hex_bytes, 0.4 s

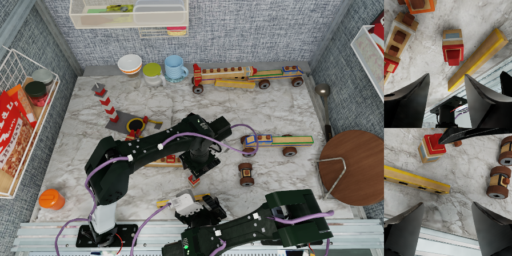R 29 780 200, -3 46 89, 82 -50 29, 69. L -17 767 305, 2 100 1, 58 0 -82, 49. Camera 859, -2 84 54, 100 2 0

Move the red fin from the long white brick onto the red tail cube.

8008008008008008002C97685EF7278027F1B866A5
